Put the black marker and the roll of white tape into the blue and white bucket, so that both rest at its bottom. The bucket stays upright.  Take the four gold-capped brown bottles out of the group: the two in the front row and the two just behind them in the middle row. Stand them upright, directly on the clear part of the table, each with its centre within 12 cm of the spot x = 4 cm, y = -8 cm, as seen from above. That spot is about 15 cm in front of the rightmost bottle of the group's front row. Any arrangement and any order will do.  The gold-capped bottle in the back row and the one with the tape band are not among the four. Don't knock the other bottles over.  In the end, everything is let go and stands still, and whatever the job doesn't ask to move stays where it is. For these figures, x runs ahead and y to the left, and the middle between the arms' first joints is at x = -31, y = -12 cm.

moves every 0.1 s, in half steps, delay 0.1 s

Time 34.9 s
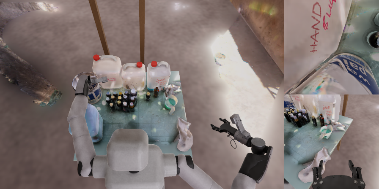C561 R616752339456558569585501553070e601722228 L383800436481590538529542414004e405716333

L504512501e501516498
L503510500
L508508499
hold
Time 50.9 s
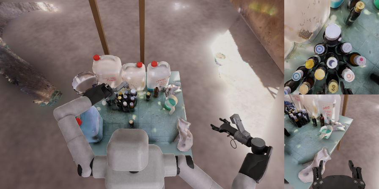C561 R616752339456558569585501553070e601722228 L448799397517597514566499425040e397697328

L497508500
L498504499
hold
hold
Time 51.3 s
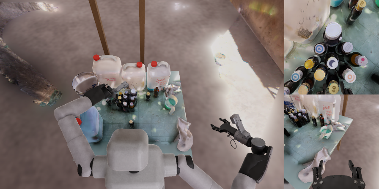C561 R616752339456558569585501553070e601722228 L448800397517597514567499425040e397697329

hold
L500500500500500500460
L500500500500500500460
L500500500500500500472
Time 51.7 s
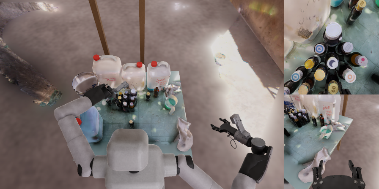C561 R616752339456558569585501553070e601722228 L448800398517597514567499425028e397697329

L500500500500500500472
L500500500500500500472
L497486495
L494470489
L492472466500504500490
L494482447503506500490
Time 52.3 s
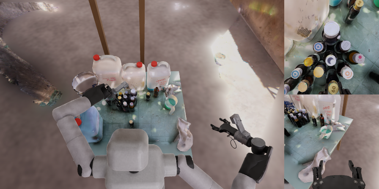C561 R616752339456558569585501553070e601722228 L447798395517598514566499425028e395696327

L513492434500510500490
L531492437498514499490
L549492447501514498490
L555494455501510498490
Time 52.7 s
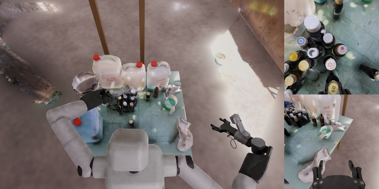C561 R616752339456558569585501553070e601722228 L451797383518598513560500420028e390694323

L563494462500510500490
L566496465500510500490
L543496479501506498490
L534498482500504500490
